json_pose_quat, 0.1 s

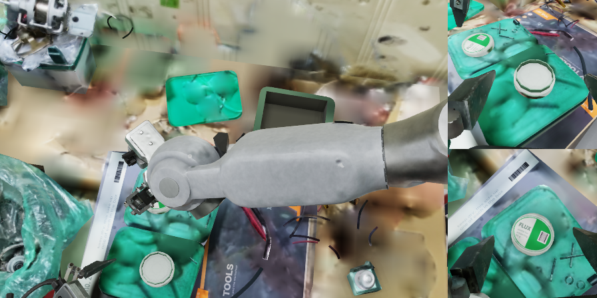R 432 167 145, 26 29 -92, 74 -67 0, 80. L 255 189 156, 60 -63 -50, -73 -69 0, 84. Camera 115 16 1010, 42 3 -91, 6 -100 0
{"right": {"position": [0.432, 0.167, 0.145], "rotation": [0.081, -0.895, -0.399, -0.182], "gripper": 0.080}, "left": {"position": [0.255, 0.189, 0.156], "rotation": [0.198, 0.795, -0.341, 0.460], "gripper": 0.084}}

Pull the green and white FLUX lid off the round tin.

{"right": {"position": [0.432, 0.166, 0.159], "rotation": [0.080, -0.894, -0.400, -0.184]}, "left": {"rotation": [0.198, 0.796, -0.342, 0.459]}}
